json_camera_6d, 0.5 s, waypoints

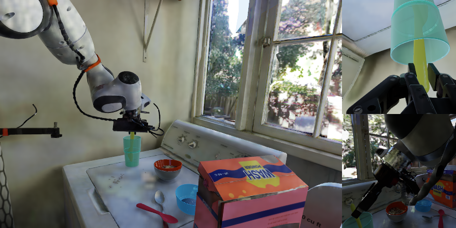R -185 85 942, -11 62 78, -99 -6 -9, 20. Camera 422, 7 -98 -16
{"arm": {"position": [-0.185, 0.085, 0.942], "rotation": [0.009, 0.784, -0.620, -0.994, -0.059, -0.089], "gripper": 0.020}}

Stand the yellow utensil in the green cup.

{"arm": {"position": [-0.186, 0.089, 0.948], "rotation": [0.006, 0.789, -0.614, -0.995, -0.055, -0.081], "gripper": 0.035}}
